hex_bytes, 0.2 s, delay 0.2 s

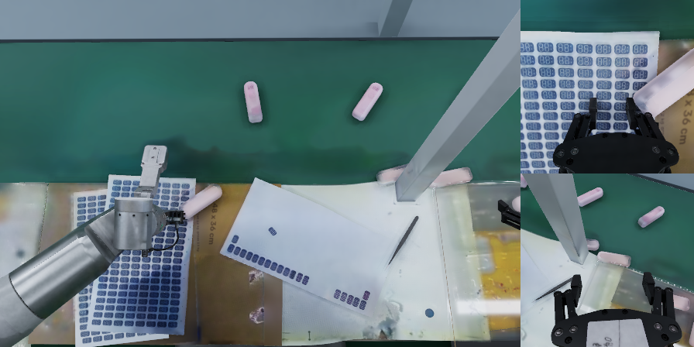R 433 817 254, -31 60 74, 91 -2 40, 70. L -192 1032 289, 2 94 34, 100 -1 -4, 34. Camera 1052, 0 94 34, 100 0 0

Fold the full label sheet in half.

8008008008008008000007E585B7F87F57FF7FA859
